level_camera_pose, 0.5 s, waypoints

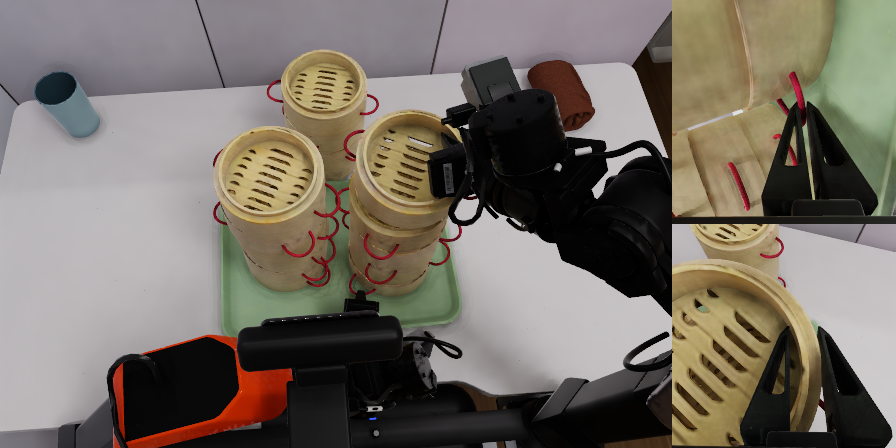R 128 520 334, -26 56 79, 95 -1 32, 16. L 19 798 231, 7 50 87, -9 87 -49, 4. Camera 832, -1 91 41, 100 2 0
R532630333474556579595499532016 L505699308507550587491587451004

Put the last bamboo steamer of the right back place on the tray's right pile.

R531636332473556578594499533000 L505699308507550587491587451000
